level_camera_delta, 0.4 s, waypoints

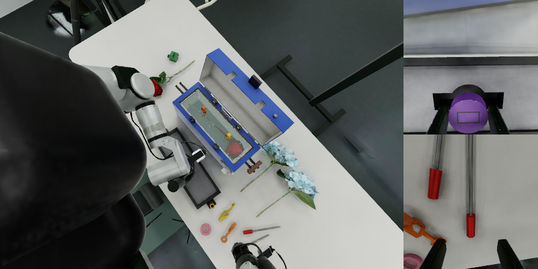R 154 840 -309, -3 100 -1, 39 0 -92, 61. L -74 834 39, 11 99 8, 56 0 -83, 45. Camera 894, 0 98 22, 100 0 0

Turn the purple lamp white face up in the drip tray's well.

R500500500500500500501 L494485494500500500491
